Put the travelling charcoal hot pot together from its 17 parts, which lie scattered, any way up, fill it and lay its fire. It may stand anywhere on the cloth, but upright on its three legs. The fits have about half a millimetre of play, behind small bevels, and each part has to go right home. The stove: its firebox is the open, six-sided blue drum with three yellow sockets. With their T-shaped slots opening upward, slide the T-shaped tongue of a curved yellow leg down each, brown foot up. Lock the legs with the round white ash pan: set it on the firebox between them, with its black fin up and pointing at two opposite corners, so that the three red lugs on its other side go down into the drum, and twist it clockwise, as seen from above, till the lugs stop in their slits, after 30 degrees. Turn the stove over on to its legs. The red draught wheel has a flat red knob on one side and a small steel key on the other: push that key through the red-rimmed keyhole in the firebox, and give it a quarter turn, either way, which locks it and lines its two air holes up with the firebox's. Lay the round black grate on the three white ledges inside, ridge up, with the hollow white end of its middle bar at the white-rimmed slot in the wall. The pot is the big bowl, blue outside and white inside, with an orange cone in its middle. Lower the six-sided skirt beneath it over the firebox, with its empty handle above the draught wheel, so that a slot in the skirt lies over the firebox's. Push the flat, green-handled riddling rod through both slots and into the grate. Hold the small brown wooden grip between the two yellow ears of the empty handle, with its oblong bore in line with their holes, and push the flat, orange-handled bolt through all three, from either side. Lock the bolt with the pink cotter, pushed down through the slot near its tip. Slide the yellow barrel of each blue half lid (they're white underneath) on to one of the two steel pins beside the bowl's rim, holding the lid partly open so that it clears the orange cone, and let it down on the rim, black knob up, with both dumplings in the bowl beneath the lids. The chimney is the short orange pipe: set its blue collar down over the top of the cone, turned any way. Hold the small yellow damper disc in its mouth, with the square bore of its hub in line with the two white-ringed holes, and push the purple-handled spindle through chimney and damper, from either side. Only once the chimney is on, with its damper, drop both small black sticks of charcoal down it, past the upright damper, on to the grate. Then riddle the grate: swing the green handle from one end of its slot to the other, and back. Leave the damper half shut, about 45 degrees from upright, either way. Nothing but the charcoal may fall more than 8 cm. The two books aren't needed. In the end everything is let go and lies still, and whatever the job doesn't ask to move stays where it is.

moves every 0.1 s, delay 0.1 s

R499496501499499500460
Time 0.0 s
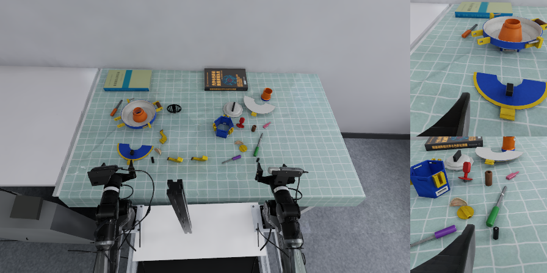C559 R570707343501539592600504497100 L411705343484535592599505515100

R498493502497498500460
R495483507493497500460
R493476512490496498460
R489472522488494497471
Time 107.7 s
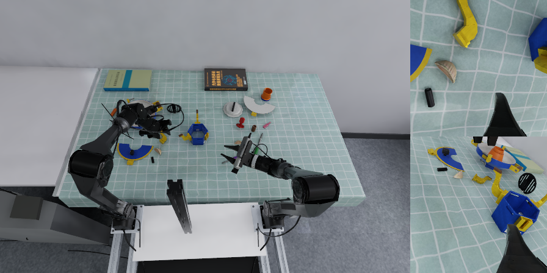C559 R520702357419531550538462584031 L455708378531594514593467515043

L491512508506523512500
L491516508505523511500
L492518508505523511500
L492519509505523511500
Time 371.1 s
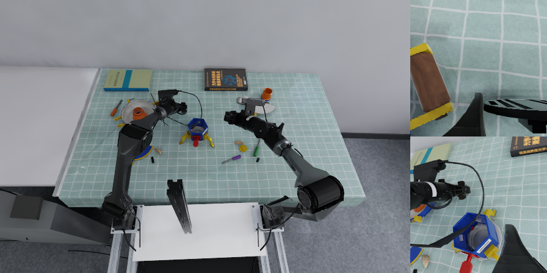C559 R527681389458557571590537523034 L460732436495582557600500509079

L500500499500499500460
hold
hold
hold
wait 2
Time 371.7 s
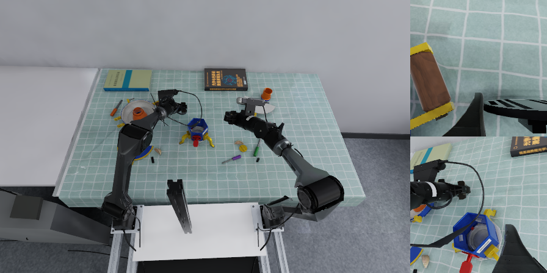C559 R527681389458557571590537523034 L460732436495582557600500509079

hold
hold
hold
L499498499
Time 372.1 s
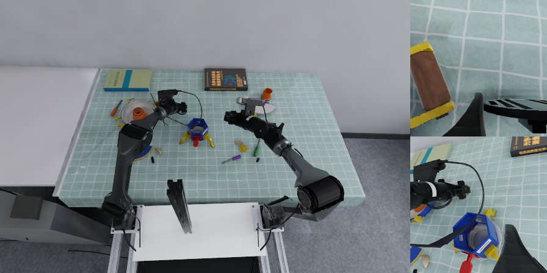C559 R527681389458557571590537523034 L460732436495582557600500510079

L499494499
L499486498
L499479496
L500471495
L502464496
L504465499503501499490
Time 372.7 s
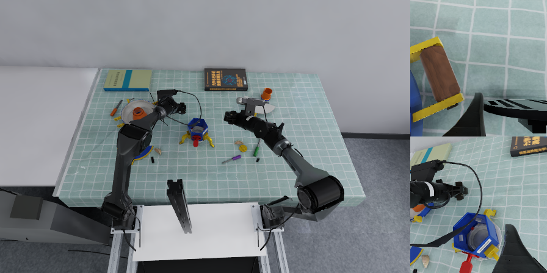C559 R527681389458557571590537523034 L458731434492583555599502511079

L505468501504502498490
L506474502504502498490
L507479502503501498490
L506483502503501498490
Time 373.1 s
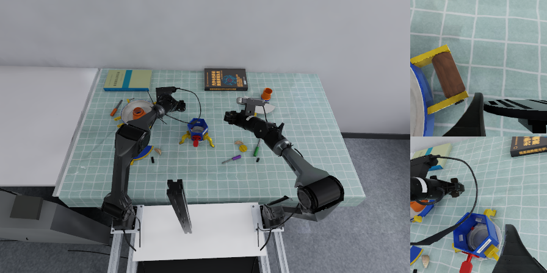C559 R527681389458557571590537523034 L458726433492583555599503510079

L506483502503501498490
L507483503503501498490
L507483503503501498490
L507483503503501498490
L507484503503501498490
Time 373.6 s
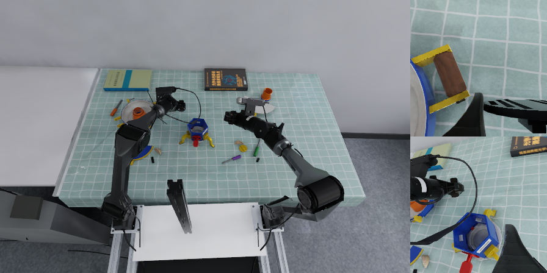C559 R527681389458557571590537523034 L458726433492583555599503510079

L507484503503501498490
L506486502503501498490
L505487501502501498490
L505487501
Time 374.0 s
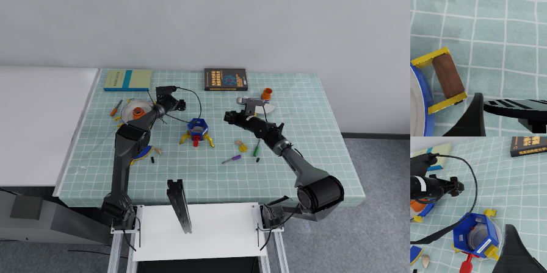C559 R527681389458557571590537523034 L458725434492583556599502510079

L505488501
L504488502
L504488502
L504488502503501499490
L504488502503501499490
L504488502
L504488502
L504489502
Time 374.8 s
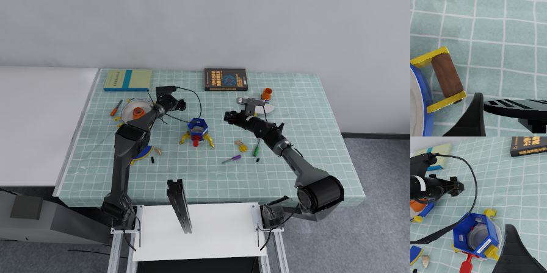C559 R527681389458557571590537523034 L458724433493583555599502510079

L504491502
L503493502
L502495502
L502496502
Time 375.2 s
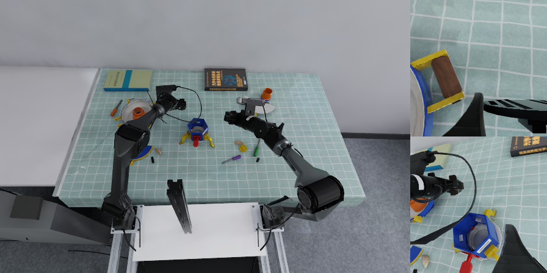C559 R527681389458557571590537523034 L459723433494582556600501510079

L502496502
L501496502
L502496502
L502496502
L502496502
L502496502
L502496502
L502496502
R501502500501499498500 L501496502
R502505500503499496500 L501496502
R505511501507498491500 L504492500501499498490
R507514503510498488500 L507487499500498497490
R508514504514496484500 L513476494499496493490
R506514503515495483500 L518469488497494491490
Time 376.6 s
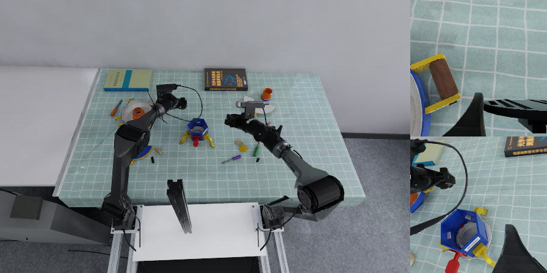C559 R530685389463556574593528526034 L460720434494582557600500510079

R503510502512495487500 L515475488497495492490
R501509501512495488500 L518476485496495491490
R500509500512494488500 L520476482495495490490
R500509499512494488500 L520477480494495489490
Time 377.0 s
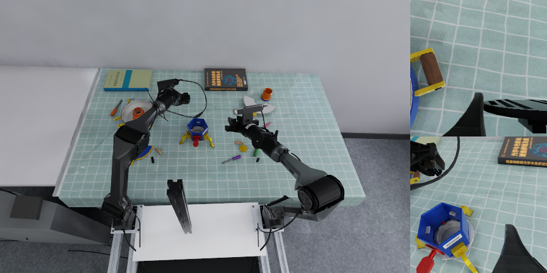C559 R531689388467552579594510533034 L466710431499583556599491515079

R498509497512492488500 L526478477494494487490
R496510496512491489500 L529482474493493486490
R494508496510492491500 L526488477493494487490
R492508494511491491500 L528493475492494487490
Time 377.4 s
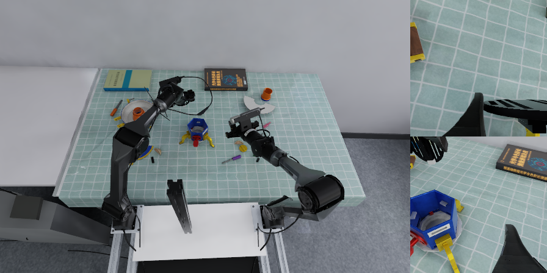C559 R532692387468546583591492540034 L475703424507585552596480521079

R491508492512490490500 L530495473492493486490
R491507492511491491500 L526496476492493487490
R489507489511490491500 L528496473491493487490
R488507487512488491500 L528498470490493486490
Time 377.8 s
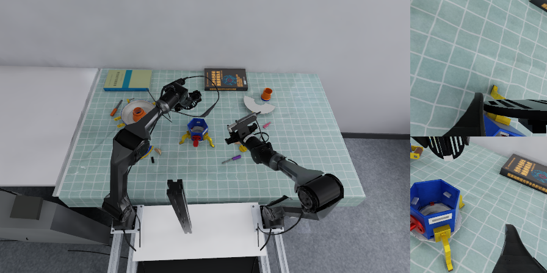C559 R530694384464540584586479547034 L484700417515587547590468529079

R489506488510489492500 L525499473490494488490
R487506485511488492500 L527498470489494487490
R485506483511487492500 L528498467488493487490
R486506483510488493500 L525498470489494489490
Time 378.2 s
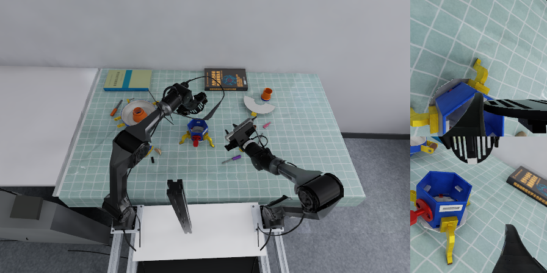C559 R528696380458535584578466553034 L492697409524588542583459538079

R485506482510488494500 L526500467488494489490
R485506480509487495500 L527503465487494489490
R487505482508488496500 L523505468487495490490
R489503486506491497500 L524512468487495490490
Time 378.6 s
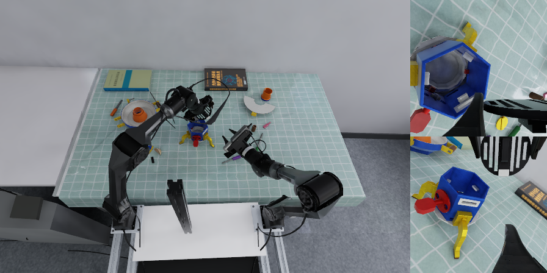C559 R524698374450530581568455558034 L501696399532588535575454548079

R491502489505493498500 L523517468487496490490
R492502491504494499500 L522519471488496491490
R494502494502496499500 L520519476490496491490
R495502496501497499500 L516517481492496493490
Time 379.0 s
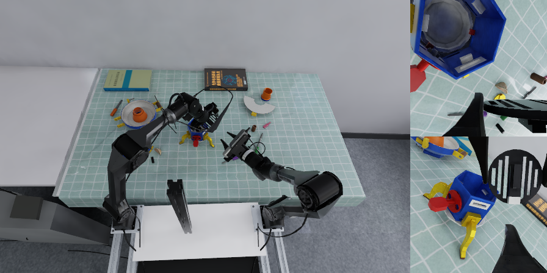C559 R522698371445527579563451560034 L508700390539589525568454557079

R496502498 L513515484493496494490
R497502498 L511513487494497495490
R497502498 L509511489495497495490
R497502498 L507509491496498496490
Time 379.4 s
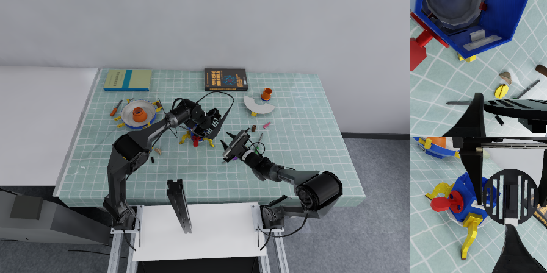C559 R522698371444527579562451561034 L511705385542588522564454561079

R497502498 L506508492496498497490
R497502498 L506508492496498497490
R497502498 L506508491496497497490
R497502499 L505508491496497497490
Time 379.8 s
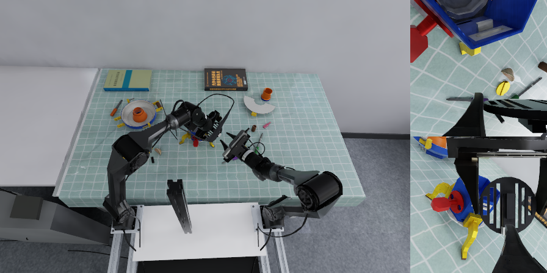C559 R522698371444527579562450561034 L512707383544588520562454563079

R497502499 L504506493496498497490
R498502499 L503504496497499498490
R498502499 L503503497
R498501499 L502503498
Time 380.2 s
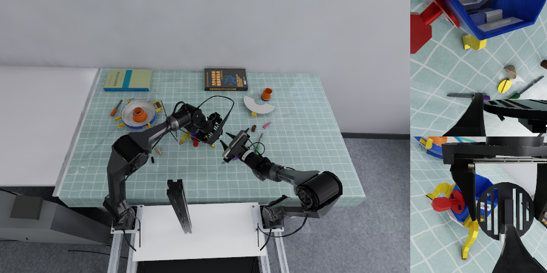C559 R521698371444527579562450561034 L513708381545587519561455565079

R498501499 L502503498
R498502499 L502503498
R498501499 L502503498
R498501499 L501503498
R498502499 L500503499
R498501499 L500503499
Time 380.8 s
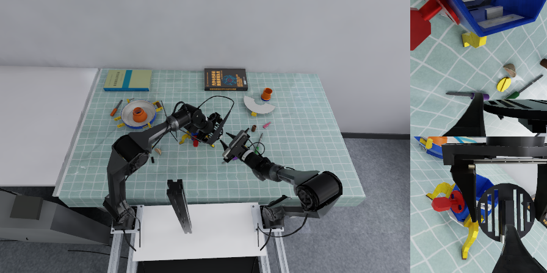C559 R521698371444527579562450561034 L514708381546587519560454566079

R498501499 L500502499
R498501499 L500502500
R498501499 L500502500
R498501499 L500502500
R498501499 L500502500
R498501499 L500502499
R498502499 L500502500
R498501499 L500502500
L500502500
L499502500
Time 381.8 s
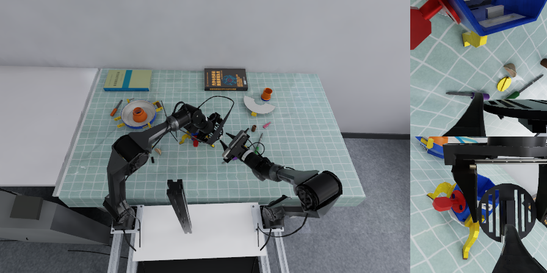C559 R521698371444527578562450561034 L514708381546587519560455566079

L500502500
R498501501500499501500 L500502500
R497502503 L499502500
R494503506500497503500 L500502500
R492504510500497504500 L500502500
R490503514500496505500 L499502500
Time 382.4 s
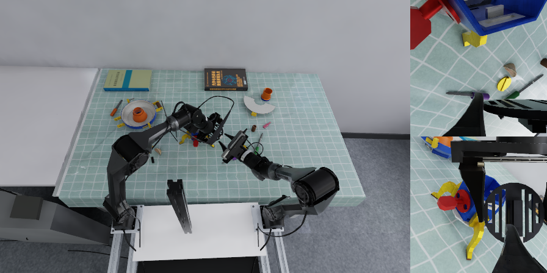C559 R520701371441527576560451563034 L514708381546587519560454566079

R489501515500496506500 L499502500
R489500514501497505500 L499502500
R489499512501498504500 L500502500
R493498509 L500502500
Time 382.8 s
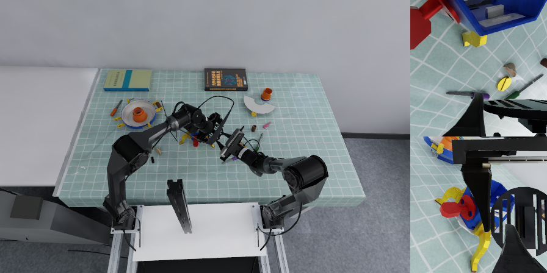C559 R516703374437525573558453566034 L514708381546587519560454566079

R495497509 L499502500
R495497509 L499502500
R495497509 L500502500
R494498509
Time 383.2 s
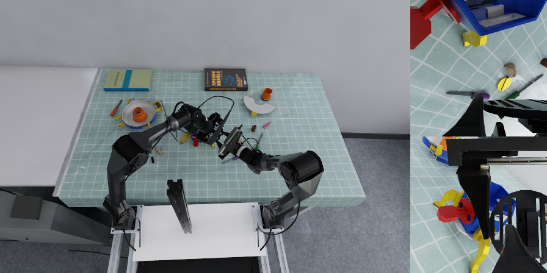C559 R514703377436525573558453567034 L514708381546587519560455566079

R494498510
R496497509
R498496508
R498496506
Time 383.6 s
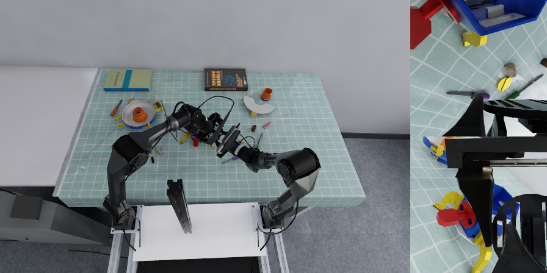C559 R512704378436525572558453567034 L514708381546587519560455566079

R499497505
R500497505
R500496505
R500496505
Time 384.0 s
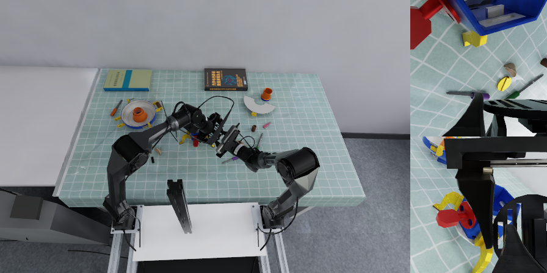C559 R512704379436525572558454567034 L514708381546587518560455566079

R500496505
R501496504
R501496504
R501496504
R501496504
R501496504
R501496504
R501496504
R501496504
R500496504
R501497502
R501498501
hold
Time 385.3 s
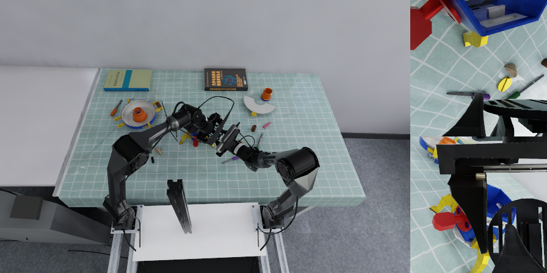C559 R512703379436524573559454566034 L514708381546587518560455566079

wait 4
R501500501501499502500
R502501501502498503500
R501502500502498503500
R500504498
R500505497
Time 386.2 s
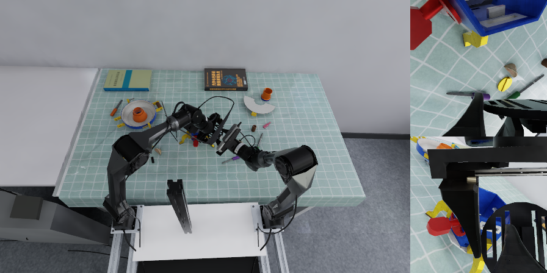C559 R512702381435519574560454565034 L514708381546587518560455566079

R500506497
R500506497
R500506497
R500506497
R500506497
R500506497
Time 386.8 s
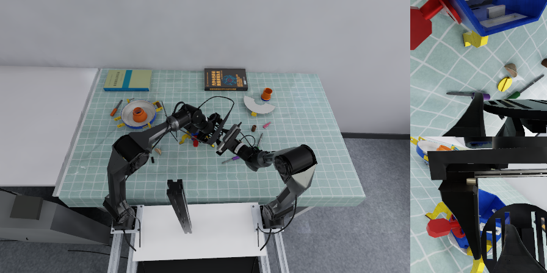C559 R512702381435519574560454565034 L514708381546587518560455566079

R501505497
R501503498
hold
hold
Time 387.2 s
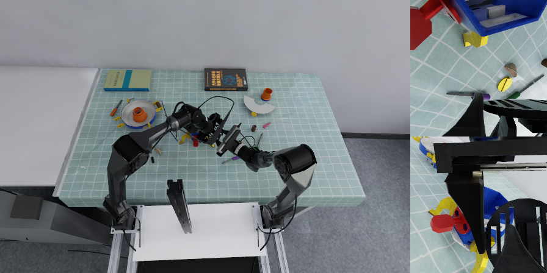C559 R512703380434520573559454566034 L514708381546587518560455566079

hold
R500500500499500500465
R500500500499500500465
R500500500499500500480
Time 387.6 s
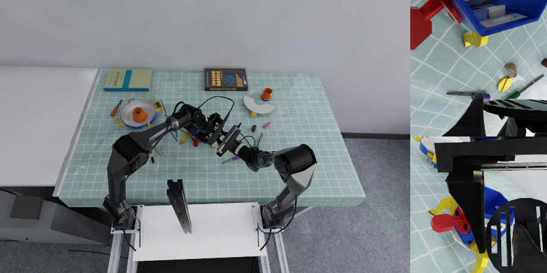C559 R512703380434520573559454566018 L514708381546587518560455566079

R500500501500500500485
R500500501500500500485
R500500501500500500485
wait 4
L499500499500500500514
L499500499500500500514
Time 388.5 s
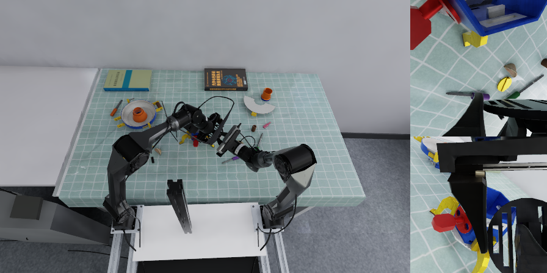C559 R512703380434520572559454566016 L514708381546587518560455566079

L499500499500500500512
R500496500
R500495500
R499495500
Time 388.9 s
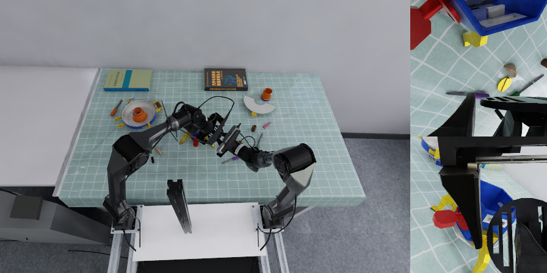C559 R513705380434522572559454567016 L514708381546587518560455566091

R499495500
R499495500
R499495500
R499495500 L499499500
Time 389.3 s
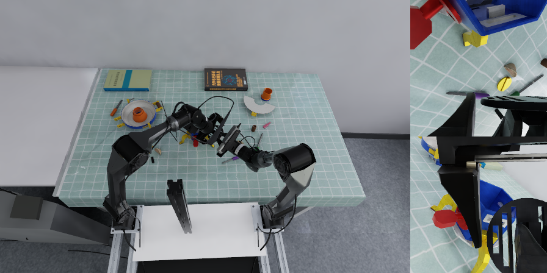C559 R513705380434522572559454567016 L514708381546587519560455566091

R499496500 L498496500
R500496500 L495490499
R500496500 L493485498
R499496500 L490480496
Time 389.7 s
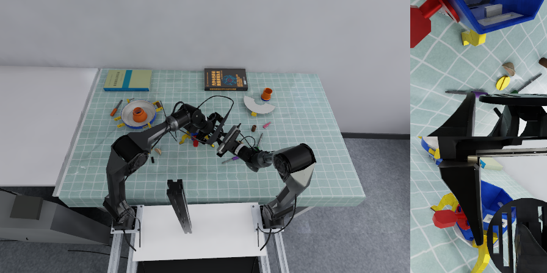C559 R513705380434522572559454567016 L514706381546587519559454566091

R499496500 L489477495
R499496500 L489476495
R500496500 L489478496
R500496500 L491484497
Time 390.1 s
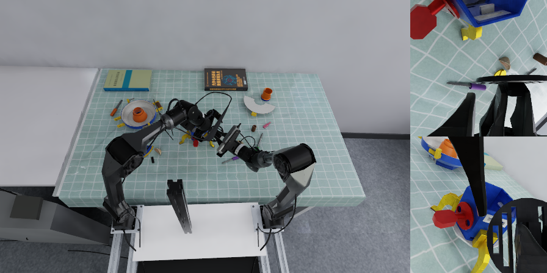C559 R513705380434522572559454567016 L511699379547586519559454566091

R500497500 L493489498
R499497500 L495494499
R499497500 L496497500
R500497500 L497498500
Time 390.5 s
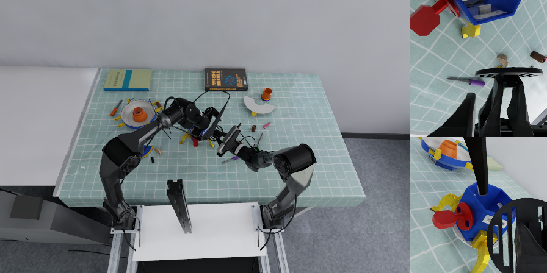C559 R513704380434521572559454567016 L509696379547586519559454566091

R500497500 L497498500
R500497500 L497498501
R499498500 L497498501
R499498500 L497498501
R500498500 L497499500
R500498500 L497499500
R500498500 L498499501
R500498500 L498499501
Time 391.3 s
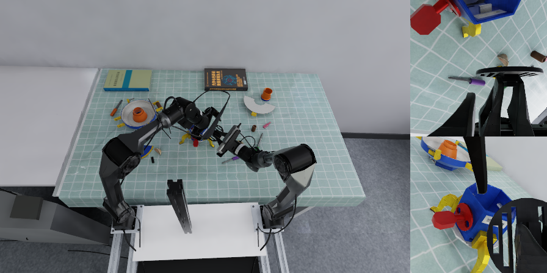C559 R513704380434521572559454567016 L509696379547586518559454566091

R499498500 L498499501
R499498500 L498500501
R500498500
R500498500
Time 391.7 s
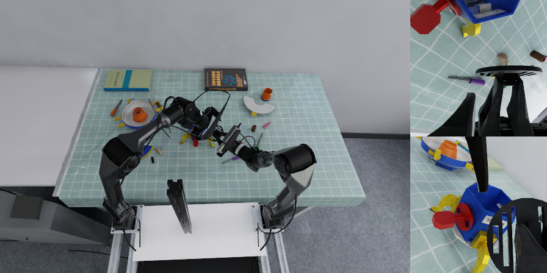C559 R513704380434521572559454567016 L509695379547586518559454566091

R500498500
R499498500
R499498500
R500498500
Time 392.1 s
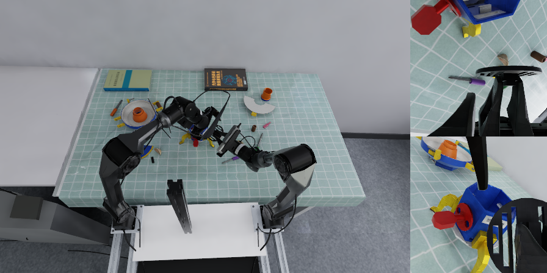C559 R513704380434521572559454567016 L509695379546587518560454566091

R500498504500501499490 L495499502501500501500
R500498508499503497490 L489498504503501501500
R503497517497506493490 L476495508506502503500
R506496524496509491490 L466492511509504504500
R506497521497508492490 L471493510508503504500
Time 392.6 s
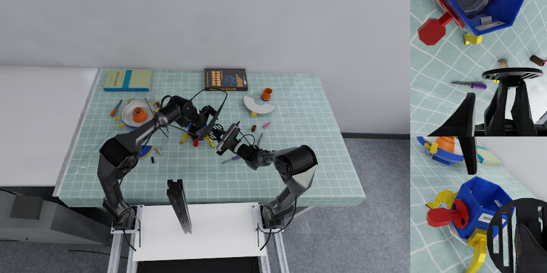C559 R513704383438526574559453566016 L504694380545587520561453564091

R506496519495508493490 L469493510509504504500
R506495518494509493490 L465493509509504505500
R506493519493509493490 L462492509510505505500
R506491516492509493490 L459491509511505506500
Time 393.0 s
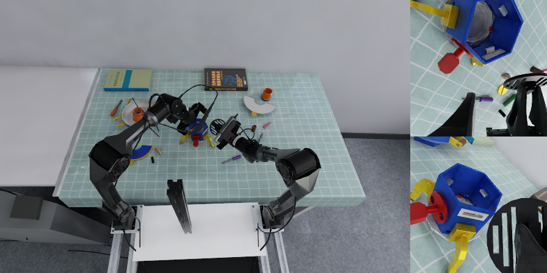C559 R516704389448536577561452564016 L493691383541587526565452558091

R505490512491508494490 L459492508511505507500
R504490509491507495490 L459493507511505507500
R502489505490505496490 L458493505510505508500
R500488502489504496490 L458493503510505508500
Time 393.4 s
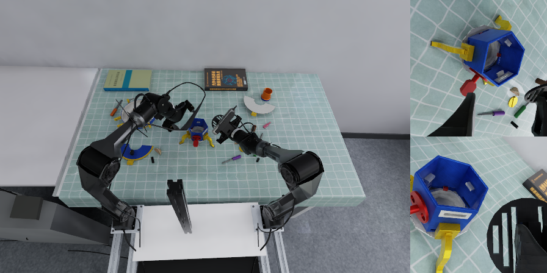C559 R518702393458548577563454563016 L479688386536587533571451550091

R498488500488504497490 L458494502510505508500
R492491501487503498490 L458495500510505509500
R487493503486502499490 L457495499510505510500
R483495504485501500490 L458495498510505510500
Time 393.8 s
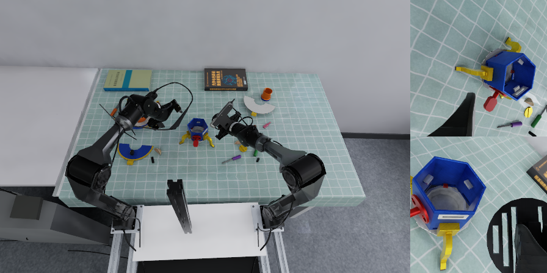C559 R517698394463559572564460566016 L464686386530587540578454542091

R478502505484499499490 L458496496509506511500
R474507506483498499490 L458496494509506511500
R472509507483498499490 L459497493509506512500
R468511505482497499490 L459497491508506512500
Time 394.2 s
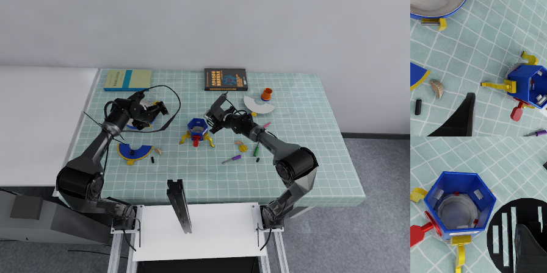C559 R510698397463570561564472571016 L449684384523586546585460534091

R465511503481496499490 L460498490508506513500
R471509500484496500490 L469499492506504510500
R473509496484495500490 L478499494505503508500
R474508494485495500490 L486500496504503505500
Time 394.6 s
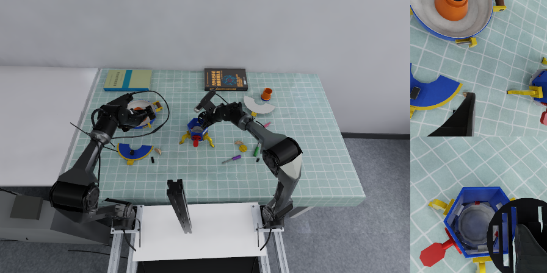C559 R500701399462580546562485577016 L437683381515585551591468528091

R475507494486495500490 L489500498503503504500
R479509493489495500490 L494500500502502503500
R484510492491496500490 L498500501
R488510493493496500490
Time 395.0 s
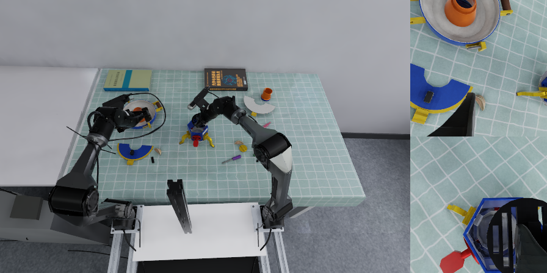C559 R494704399460585534559495580016 L433683380512585552592472525091

R491507494495497500490
R494506495497497500490
R495506496498498501490
R496508496
